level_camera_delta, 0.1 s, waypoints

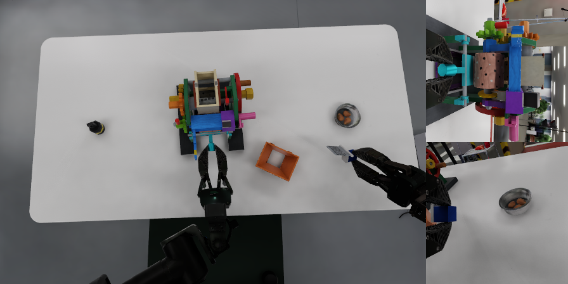R 372 758 86, -49 67 56, 13 69 -71, 24. L -11 791 113, -7 21 98, 100 -1 8, 18. Camera 867, -1 99 17, 100 1 0

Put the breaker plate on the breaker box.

R464459526521472490487 L500509500515500502485
